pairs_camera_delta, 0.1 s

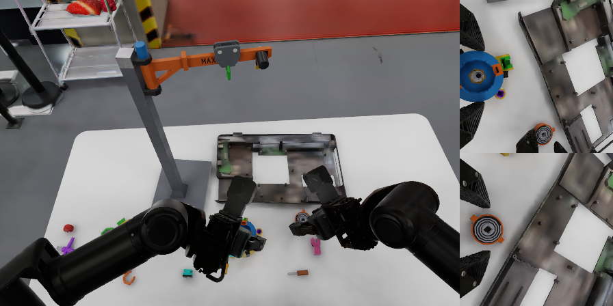R 202 180 865, -18 17 97, 87 -42 24, 60. L 34 198 798, 25 16 95, 89 34 -29, 68. Camera 845, -5 -56 -82

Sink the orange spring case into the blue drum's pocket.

R: position x=-1 y=+1 z=+5 rotation rx=+0.1 ry=+0.0 rz=+0.0 grip=-4 | L: position x=+0 y=+0 z=+0 rotation rx=+0.1 ry=+0.0 rz=+0.1 grip=-41
